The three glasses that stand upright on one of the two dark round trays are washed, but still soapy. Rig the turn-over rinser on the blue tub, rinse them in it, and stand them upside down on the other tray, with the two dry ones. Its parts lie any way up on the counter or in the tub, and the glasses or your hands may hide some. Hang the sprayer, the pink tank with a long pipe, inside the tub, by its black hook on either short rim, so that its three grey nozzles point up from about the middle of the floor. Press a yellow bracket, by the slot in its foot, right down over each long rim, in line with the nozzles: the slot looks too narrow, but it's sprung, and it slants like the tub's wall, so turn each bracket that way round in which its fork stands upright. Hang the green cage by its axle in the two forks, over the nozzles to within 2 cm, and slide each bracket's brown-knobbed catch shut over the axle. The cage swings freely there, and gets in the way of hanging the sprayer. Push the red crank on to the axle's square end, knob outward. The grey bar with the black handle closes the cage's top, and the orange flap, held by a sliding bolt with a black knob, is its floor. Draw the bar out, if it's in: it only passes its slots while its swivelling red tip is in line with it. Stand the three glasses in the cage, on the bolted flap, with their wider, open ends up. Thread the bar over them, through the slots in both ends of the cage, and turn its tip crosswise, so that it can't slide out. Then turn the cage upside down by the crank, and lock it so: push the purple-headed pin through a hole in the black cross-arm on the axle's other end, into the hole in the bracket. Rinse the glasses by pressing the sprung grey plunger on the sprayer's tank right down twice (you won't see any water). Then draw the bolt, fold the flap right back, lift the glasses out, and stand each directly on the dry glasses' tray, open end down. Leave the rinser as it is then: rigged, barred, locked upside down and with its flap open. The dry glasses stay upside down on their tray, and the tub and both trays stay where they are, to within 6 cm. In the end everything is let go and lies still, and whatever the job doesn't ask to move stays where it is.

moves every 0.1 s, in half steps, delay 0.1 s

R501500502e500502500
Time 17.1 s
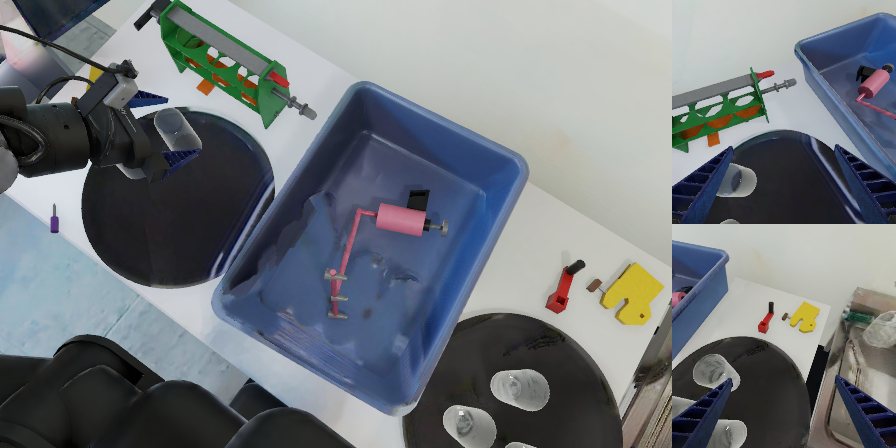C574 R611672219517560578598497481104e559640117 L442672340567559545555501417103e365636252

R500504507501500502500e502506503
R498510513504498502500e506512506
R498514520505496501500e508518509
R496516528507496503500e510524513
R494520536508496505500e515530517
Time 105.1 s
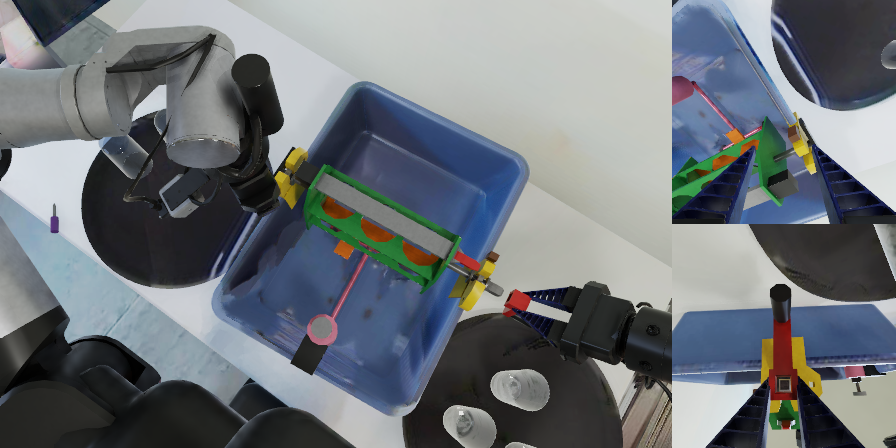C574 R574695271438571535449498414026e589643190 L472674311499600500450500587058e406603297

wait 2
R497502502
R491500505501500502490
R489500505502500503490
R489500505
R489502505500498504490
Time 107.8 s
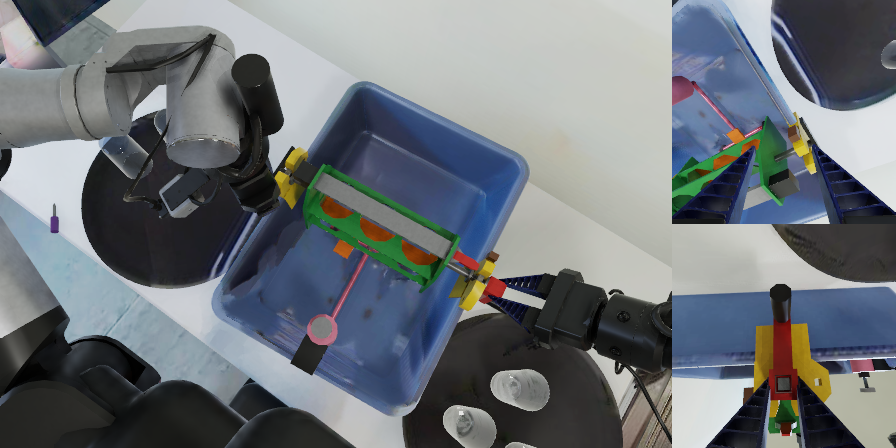C574 R565695277436567537449498414026e588646190 L472674311499600500450500587058e406603297

R496502500
R496500500
R500500500
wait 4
R500500500500500500520 L509498506500514500500
R500500500500500500520 L518496510500528500500
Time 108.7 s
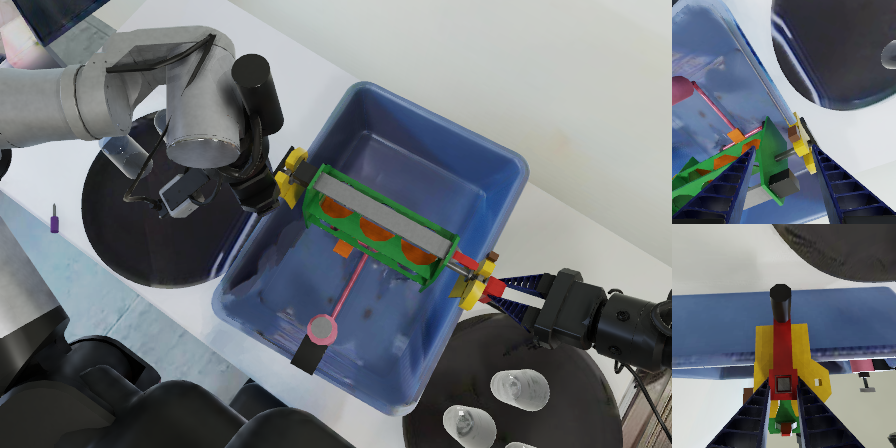C574 R564695277436567536449498414027e588646191 L472674312499600500452500588058e407603298

R514486492500500500516 L521494511499534498500
R527470483 L521496511499534498500
R540462480 L522496513500534500500
R538462482 L523496511498536501500
R524478490 L523496511500534500500
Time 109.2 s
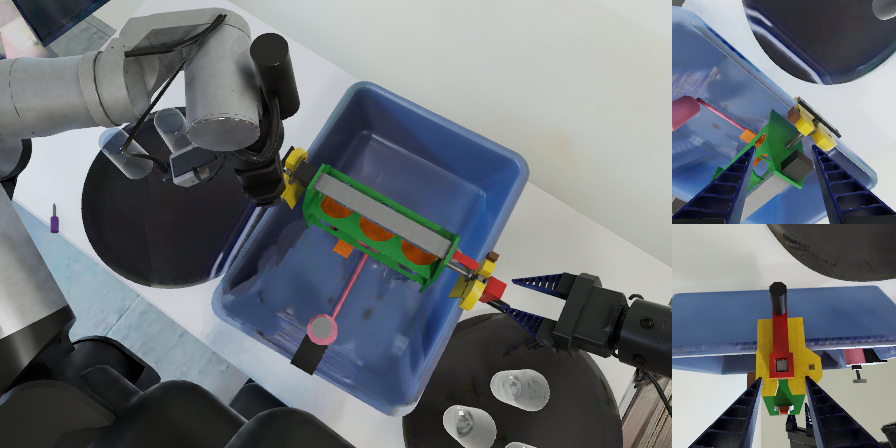C574 R569690274435567536450498414044e589643190 L478673315500600500483500598058e412604300

R511492498 L522496513500532500500
L522496513500534500500
L522496513500534500500
L522496513500534500500
L523496511497534499500
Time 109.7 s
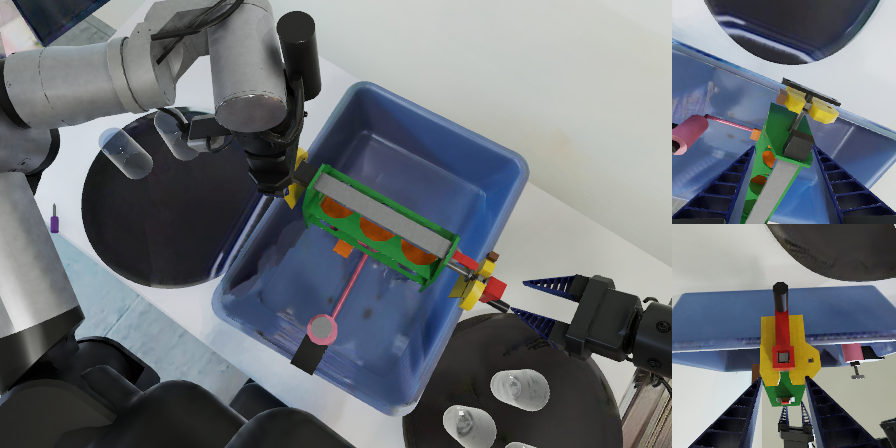C574 R572688273436567536449498414044e590642190 L484672318500600500516500599058e418604302

L513498506497518499500
L510498505500516500500
L513498506500522500500
L514498508500520500500
L508500505500512500500e511490498
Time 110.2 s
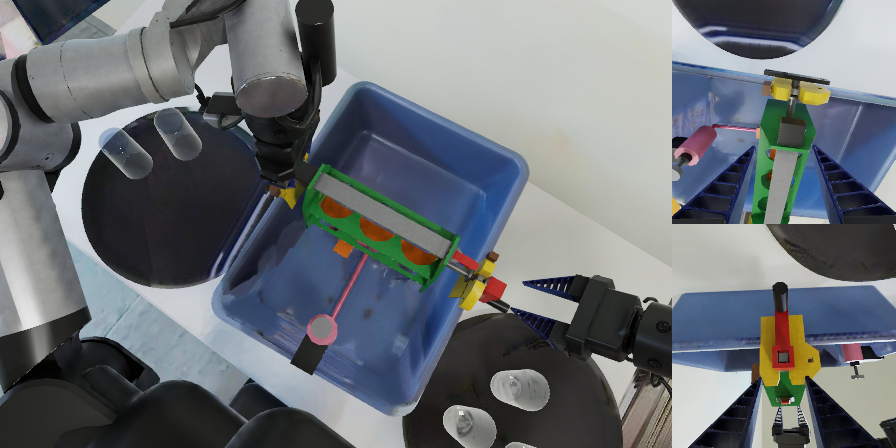C574 R571688273436567536449498414044e590642190 L487671320500600499537501593058e423605303

L507500503500510500500e510488496
L508498505500512500500
L509500504500512500500
L508500505500512500500
L508498505500514500500
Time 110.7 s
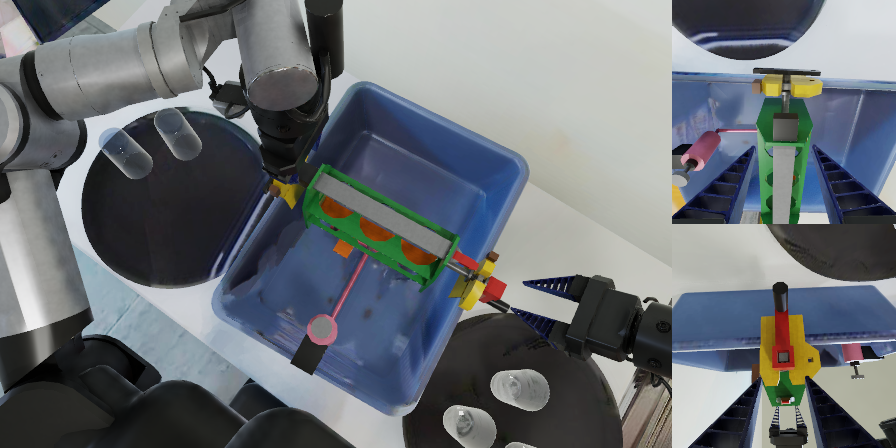C574 R572688273436567536449498414044e590642190 L489670321500600499547501588058e425604303

L507498503500508500500
L503500501
hold
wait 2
L499518498
L497534495501500502500
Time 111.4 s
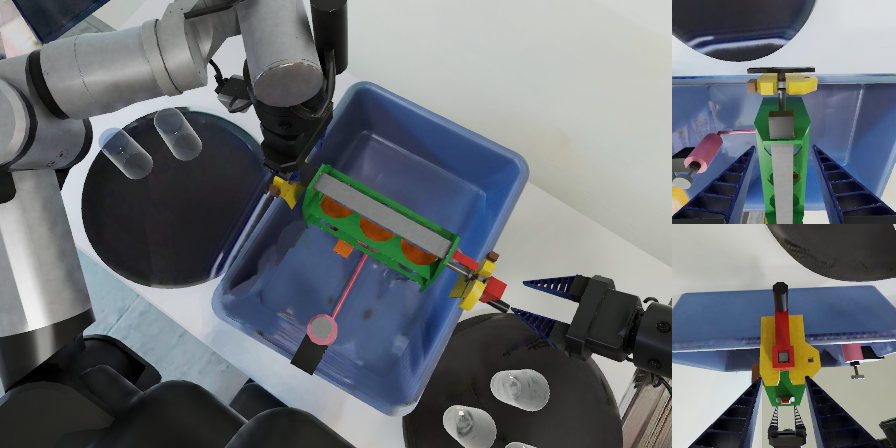C574 R572688273436567536449498414044e590642190 L490670321501600499551500586058e427604303

L495538496
L496532498
L497526499
L497518499
L496514500
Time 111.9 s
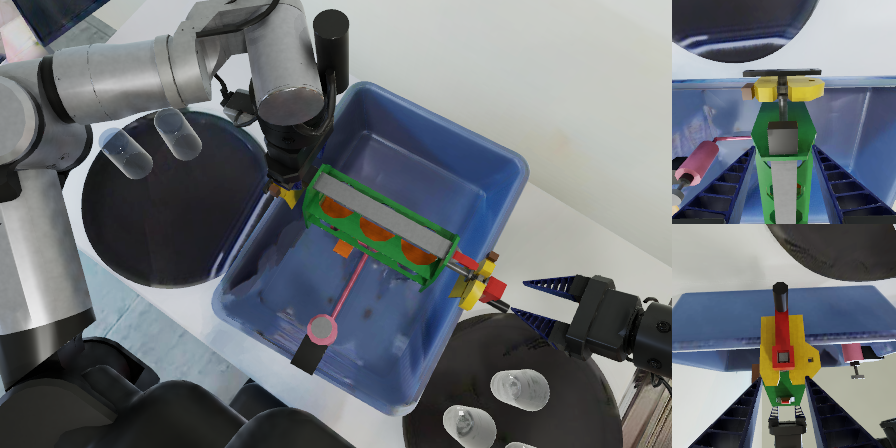C574 R572688273436567536449498414044e590642190 L490678321500600500552500586058e426606304

L497514499
L497516499
L497514499
L497512499
L498512501
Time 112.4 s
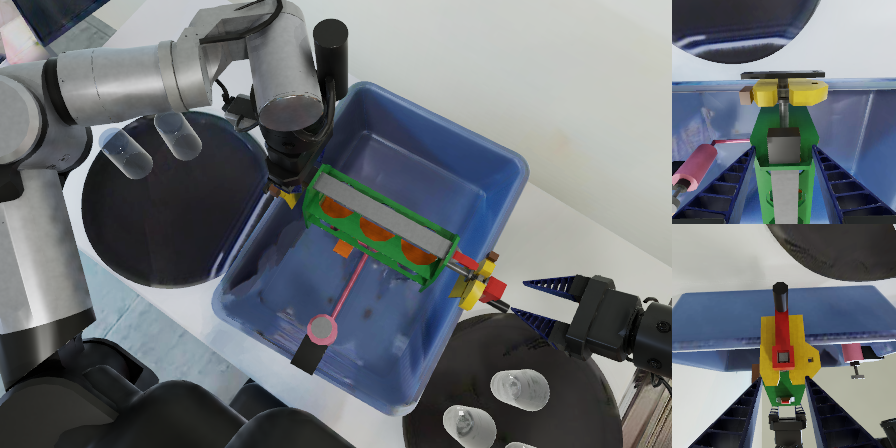C574 R572688273436567536449498414044e590642190 L490681321500600500552500586058e426607304

L498512501
L497508499499500503460
L497506499499500503460
L498504501500500500460
L498502501500500500471
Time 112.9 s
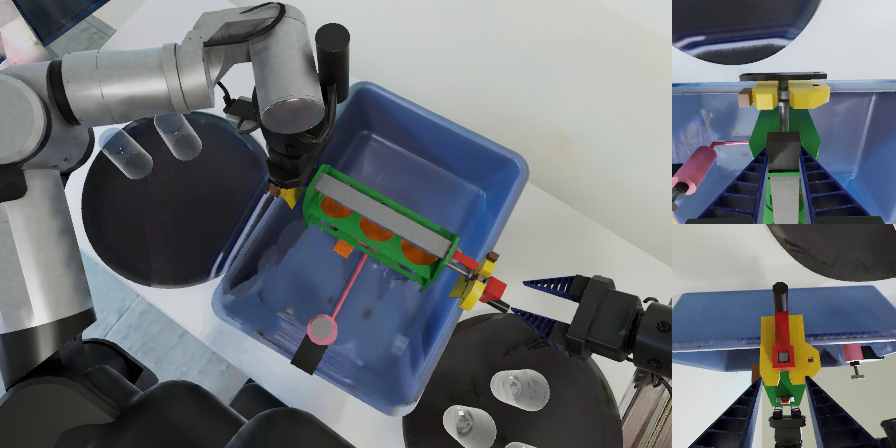C574 R572688273436567536449498414044e590642190 L490682321499600500552501586030e426608304

L497502499500500500471
L499502498500500500471
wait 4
L480502513
L459502525
L443502533
L437502536
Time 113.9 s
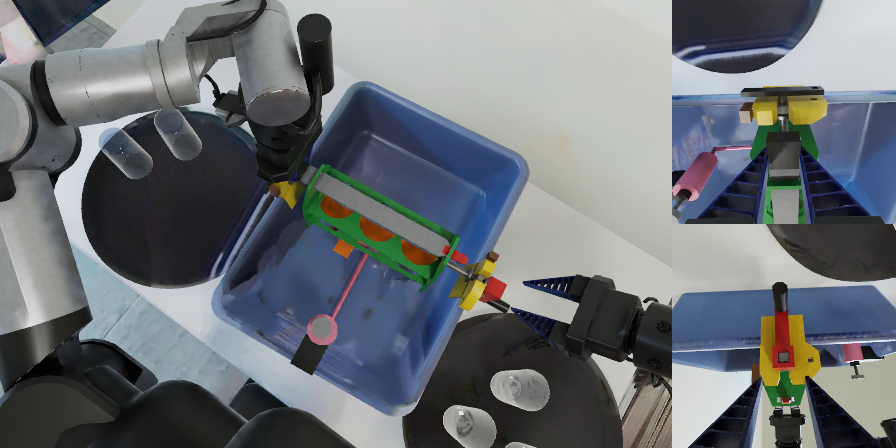C574 R572688273436567536449498414044e590642190 L483682325500600500552500585030e421608304

L451502527
L452500529
L444500534
L452500529
L454498528
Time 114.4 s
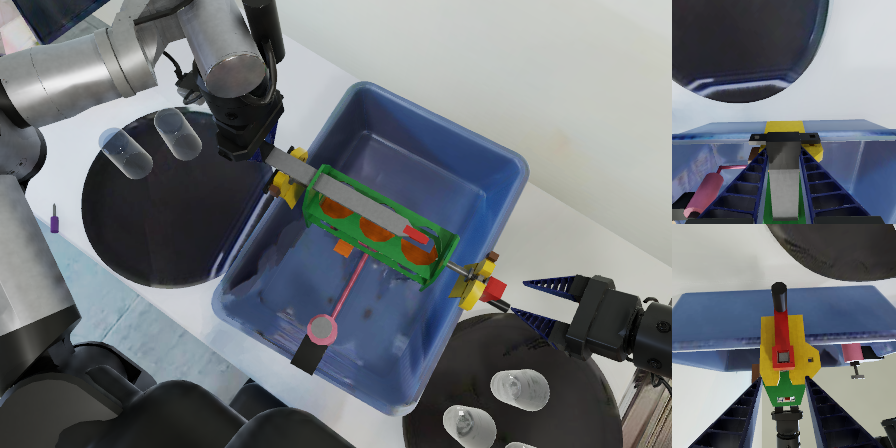C574 R572688273436567536449498414044e590642190 L471683332499600500552501585030e413608302

L445498533
L454498528
L456498527
L446498535
L454498528
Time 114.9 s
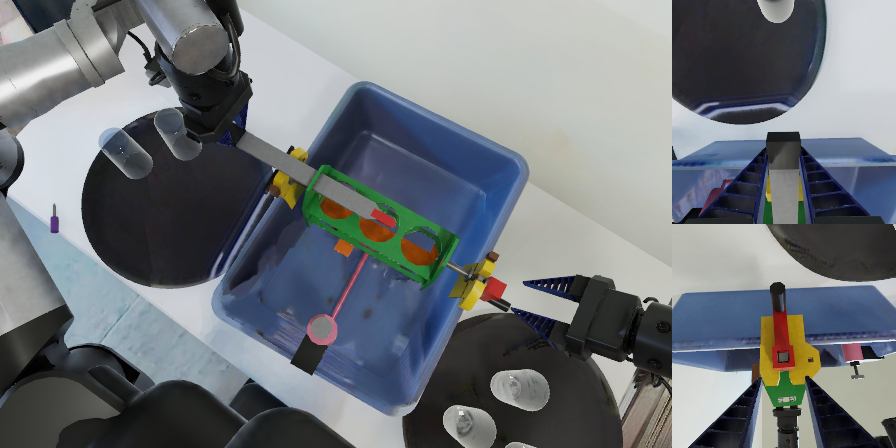C574 R572688273436567536449498414044e590642190 L457683341499600500552501585030e407609300

L456498527
L445496533
L452498529
L457498529
L448498534
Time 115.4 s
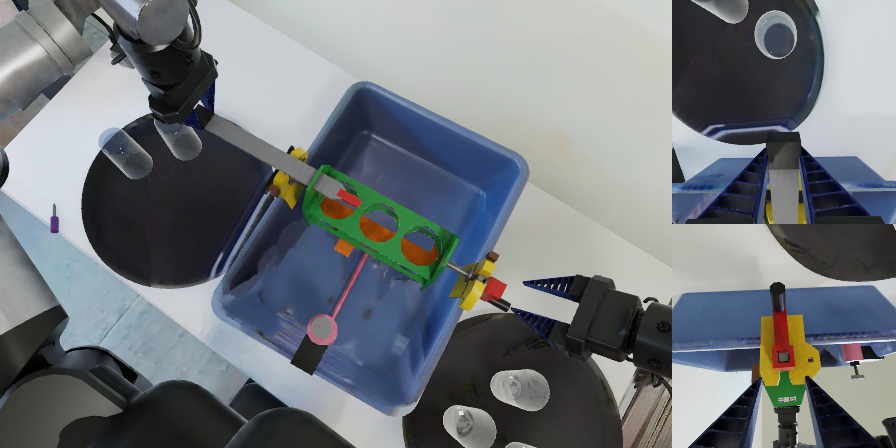C574 R572688273436567536449498414044e590642190 L446683347499600500552501585030e404609299

L454498528
L459496525
L461496524
L464498522
L471498518
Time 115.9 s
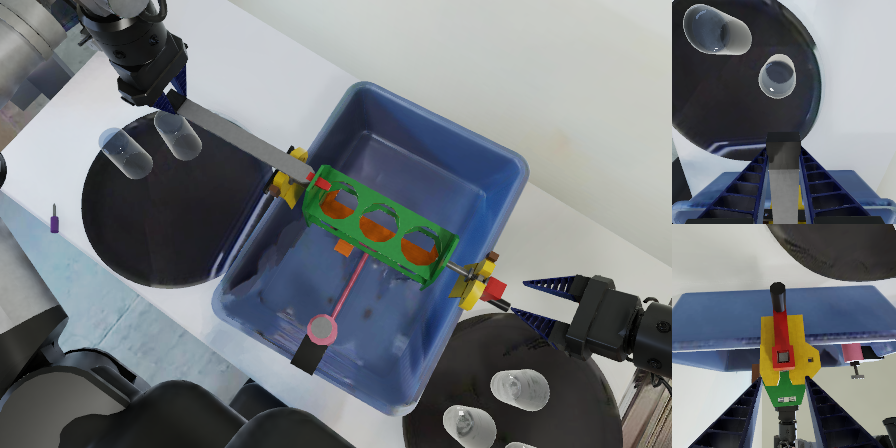C574 R572688273436567536449498414044e590642190 L434682354499600500552501585030e403610299

L486498511
L491498508
L489500509
L486500508
L490498506
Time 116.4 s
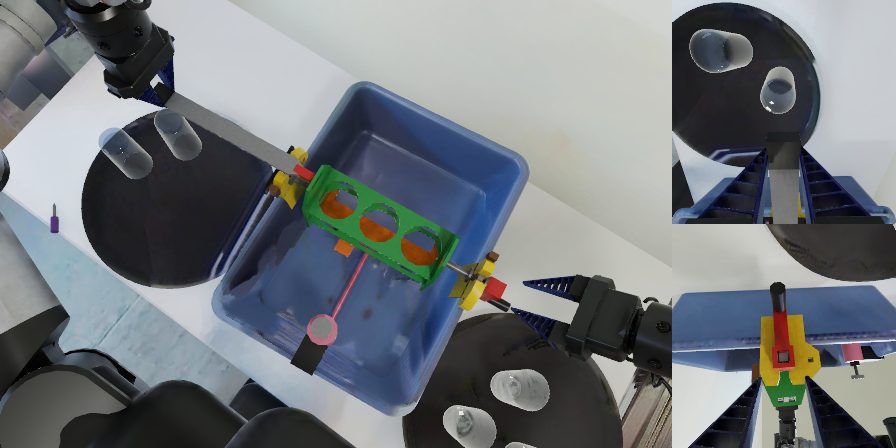C574 R572688273436567536449498414044e590642190 L429682357499600500552501586030e404611299

L493498507
L494498506
L494498506
L494498506
L495500503
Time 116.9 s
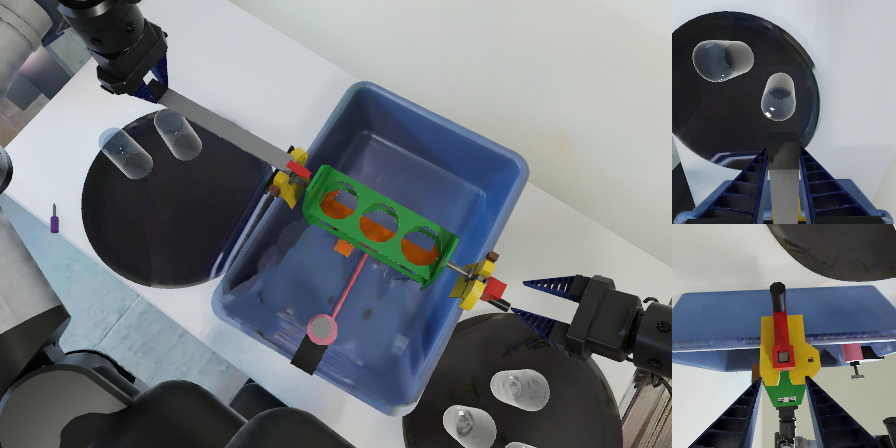C574 R572688273436567536449498414044e590641190 L427682359499600500552501586030e405611300

hold
hold
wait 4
R499502494501498497500e502498492
R499506475500492493500e504494479
R495514449502486487500e508490463
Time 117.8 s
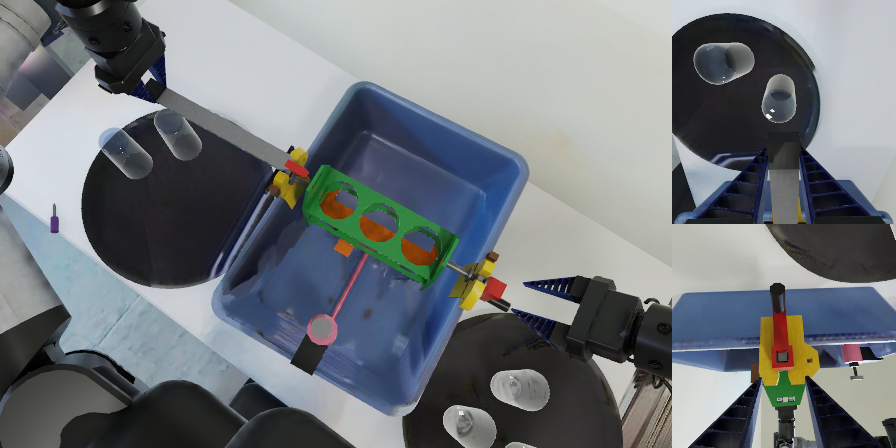C574 R572688272436568536451499413044e590641188 L426682359499600500551501586030e405612300

R490520426500478481500e510484447
R483524407498472478500e508478441
R476526395496468479500e505472436
R470528385495464480500e503468435
R466528383492464484500e499464437
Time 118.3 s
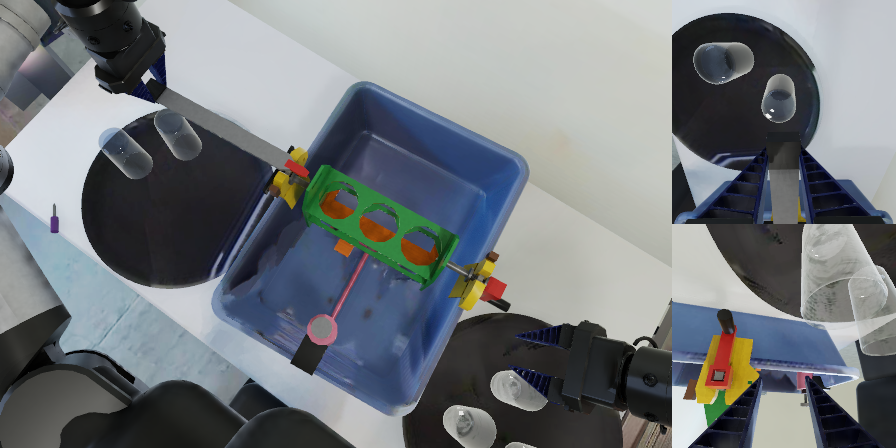C574 R568693246444580519476506403044e592634172 L426682359499600500551501586030e405612300

R463524386492466486500e496464444
R465518400492472491500e493468450
R471514422494478494500e494476464
R481508453495486496500e496486479
R491504482499494498500e498494492
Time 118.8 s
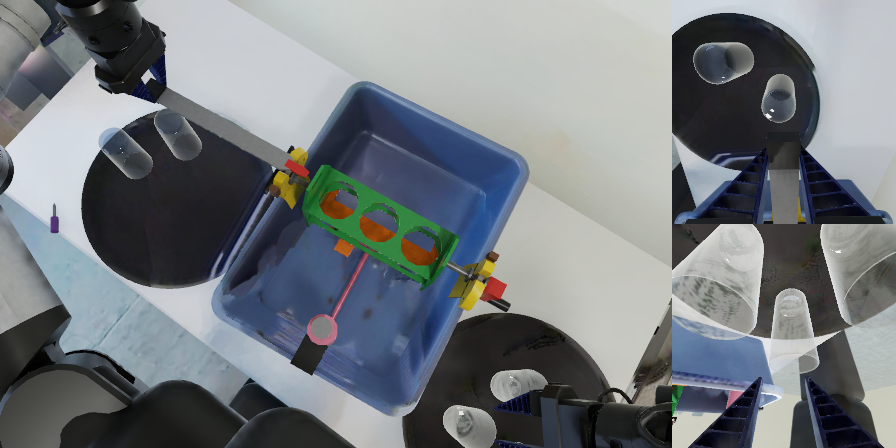C574 R561697224448586502499501400044e591627161 L426682359499600500551501586030e405612300

R497502495
hold
hold
hold
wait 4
R500500500500500500540
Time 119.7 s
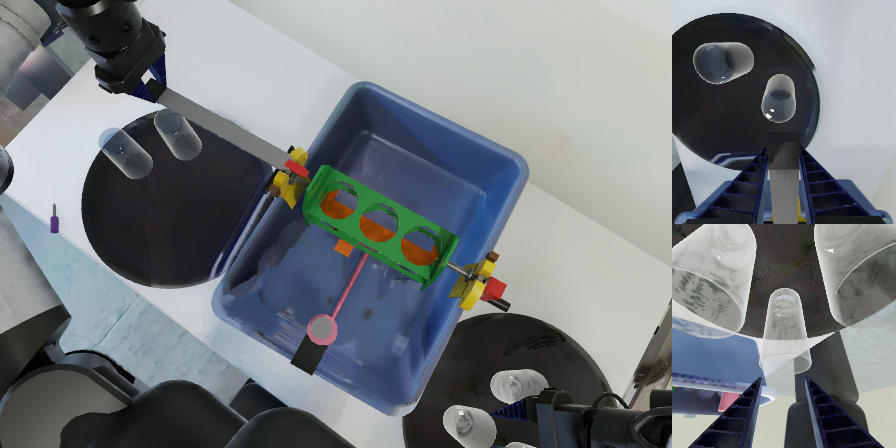C574 R561698223448586502499502400044e591627161 L426682359499600500551501586030e405612300

R500500500500500500540
R500500500500500500529
R500500500500500500510
hold
hold
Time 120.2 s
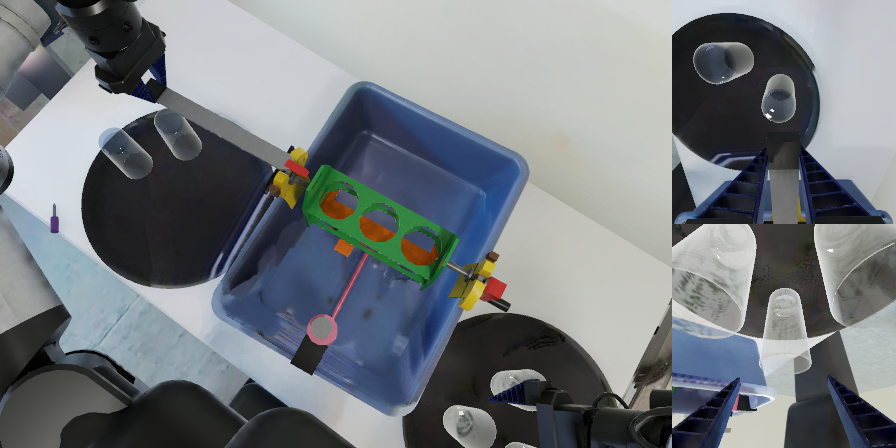C574 R560698223448586502499502400088e591627161 L426682359499600500551501586030e405612300

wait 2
R492514498
R482528497
R481534495
R483528499
R486522499
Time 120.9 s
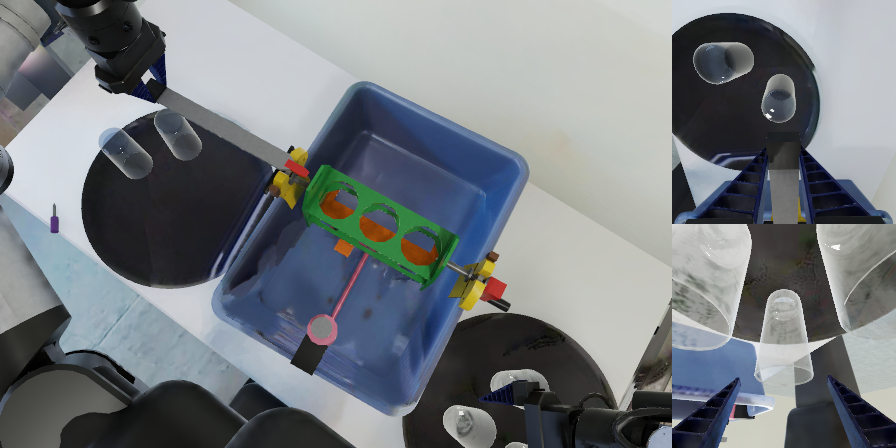C574 R558703223449586502499502400088e591628160 L426682359499600500551501586030e405612300

R491514501
R493512500
R491512501
R491512501
R494510501
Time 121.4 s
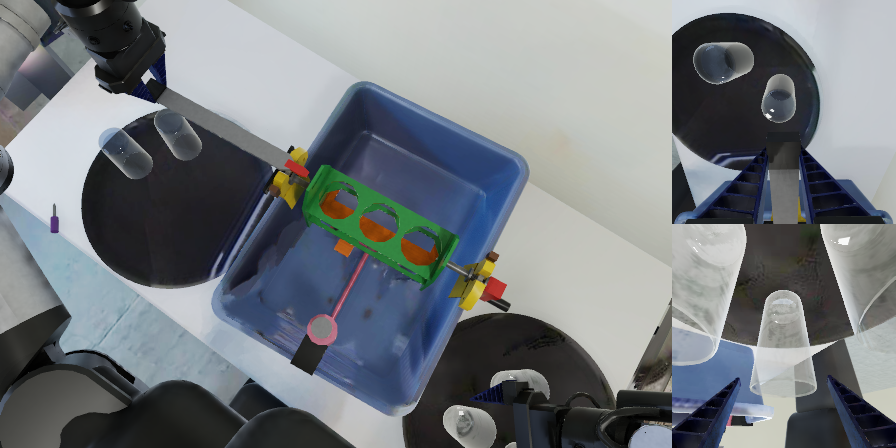C574 R555706223448586502499502400088e591630160 L426682359499600500551501586030e405612300

R496510500
R493510500
R493510500
R496506500
R498502501498500501460
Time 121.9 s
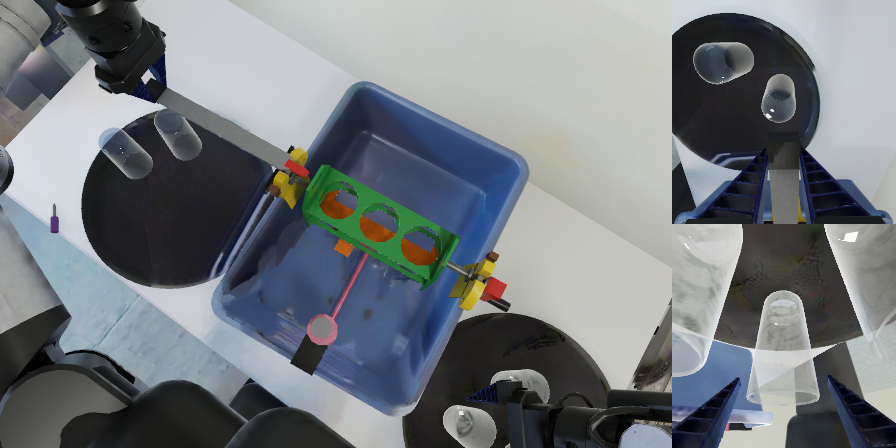C574 R554708223448586502499502400088e591631161 L426682359499600500551501586030e405612300

R498502501498500501460
R501502502499500498460
R501500502499500498460
R500500500500500500460
R500502500500500500460
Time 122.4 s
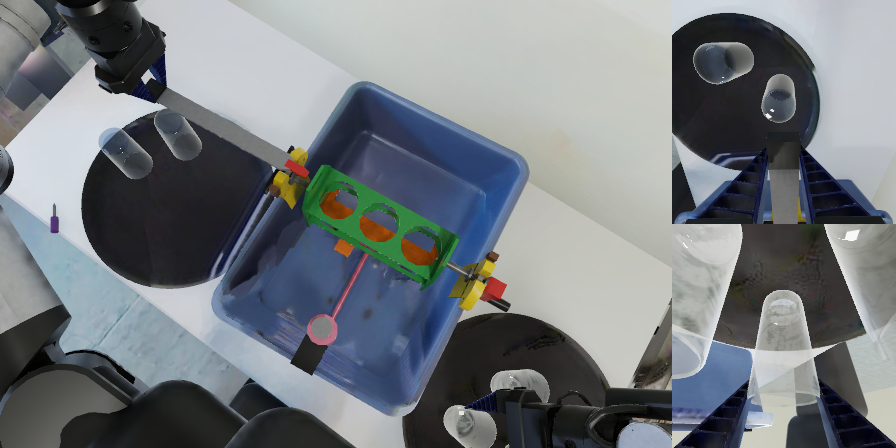C574 R554708223448586501499501400060e591631161 L426682359499600500551501586030e405612300

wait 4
R500478500
R500454500
R500454504
R499470505
R489460516500506500490
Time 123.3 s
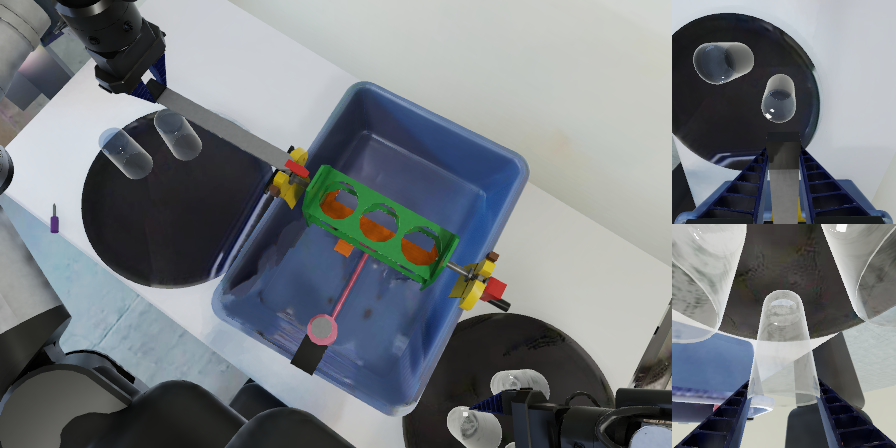C574 R554702223449586501499501400060e591628161 L426682359499600500552501586030e405612300

R482442532500512500490
R476426545503514501490
R474416549502516499490
R472412550502516499490
R468412552502516499490
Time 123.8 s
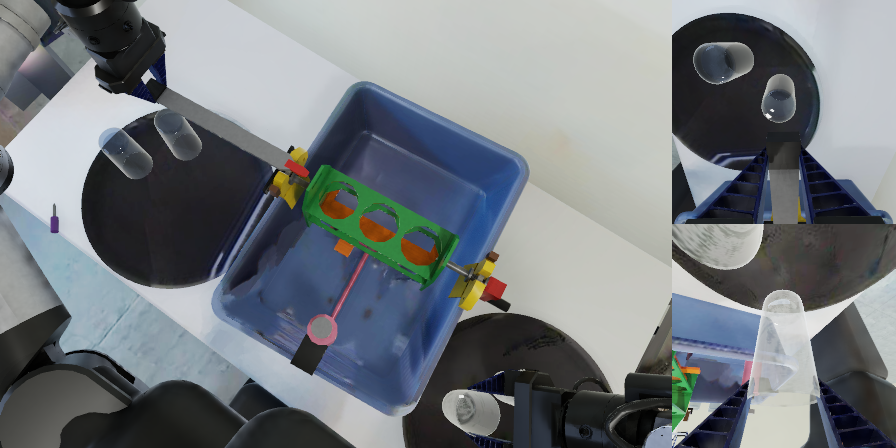C574 R549686233449586507485499401060e591624164 L426682359499600500552501586030e405612300

R467412553502516499490
R468412552503516501490
R470412551503516501490
R471412553502516499490
R470412554503516498490
